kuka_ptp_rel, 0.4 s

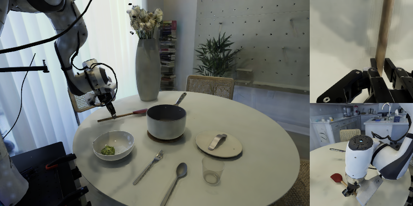R joints 22 30 9 -125 -49 160 82, 494 305 32, 25 -6 -97, 14 99 -2, 15. Camera 174 -568 487, 53 75 -39, 81 -58 -1

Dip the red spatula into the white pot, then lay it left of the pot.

PTP_REL {A1 0.60, A2 0.77, A3 -0.65, A4 0.43, A5 -0.49, A6 0.24, A7 0.86}
GRIP(0.0)
